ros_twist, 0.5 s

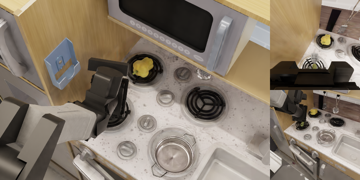R 367 83 49, 67 30 -68, 40 -92 0, 38. Camera 17 -231 920, 42 29 -86, 56 -83 0

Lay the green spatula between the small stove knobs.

twist: {linear: {x: 0.005, y: 0.005, z: -0.020}, angular: {x: 0.00, y: 0.00, z: 0.02}}
gripper: {position: 0.000}
